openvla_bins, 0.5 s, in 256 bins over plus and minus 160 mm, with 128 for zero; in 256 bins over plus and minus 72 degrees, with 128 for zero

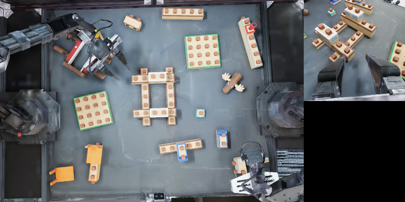R 333 276 809, 1 7 100, -99 14 0, 31. L -104 -99 777, 62 66 43, -71 71 -7, 43. Camera 856, -1 -7 -100

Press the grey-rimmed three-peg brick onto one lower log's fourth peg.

119 129 96 128 128 126 0 128 128 128 128 128 128 174
